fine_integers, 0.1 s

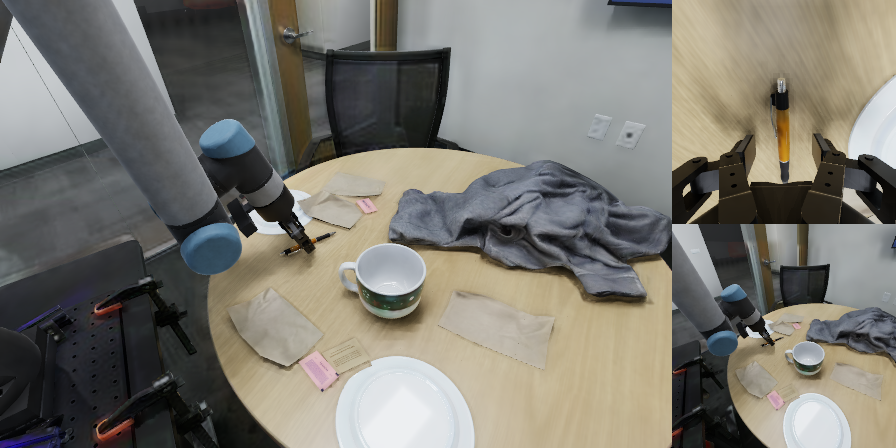R 511 122 24, 35 -1 -94, 4 100 1, 50. Camera 316 -423 524, 35 69 -63, 86 -51 -8
51132,12239,2440,514,27813,-13,5015

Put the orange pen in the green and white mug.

51136,12238,2443,512,27811,-14,4641
